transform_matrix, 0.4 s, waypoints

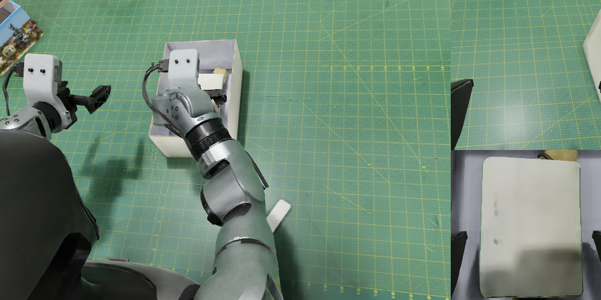R 400 11 45, 62 1 -79, 2 -100 0, 81. L 357 188 149, 84 -9 -54, -11 -99 0, 81. Camera 8 -199 694, 39 20 -90, 11 -98 -17
right matrix: 0.788 0.020 0.615 0.400 0.015 -1.000 0.013 0.011 0.616 0.000 -0.788 0.045; gripper: 0.081
left matrix: 0.535 -0.108 0.838 0.357 -0.059 -0.994 -0.090 0.188 0.843 -0.001 -0.538 0.149; gripper: 0.081

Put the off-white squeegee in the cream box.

right matrix: 0.675 0.035 0.737 0.400 0.023 -0.999 0.026 0.004 0.737 -0.001 -0.676 0.104; gripper: 0.082
left matrix: 0.535 -0.108 0.838 0.357 -0.058 -0.994 -0.090 0.188 0.843 0.000 -0.538 0.149
